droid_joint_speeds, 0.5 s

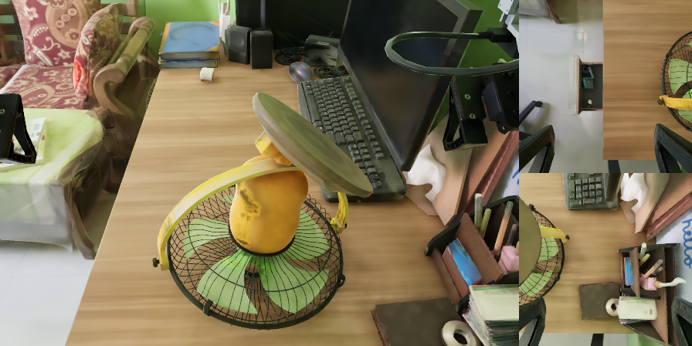R joints -13 78 98 -84 -7 -11, 277 -271 305, 45 2 -89, 1 -100 -2, 98. L joints 13 76 97 -84 7 10, 272 273 303, 45 -1 -89, 2 -100 2, 79. Camera -53 -11 560, 74 -1 -67, -2 -100 -1

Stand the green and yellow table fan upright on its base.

[0.00, 0.00, 0.00, 0.00, 0.00, 0.00, 0.00, 0.04, -0.48, -0.72, 0.64, 0.63, 0.34, 0.43]
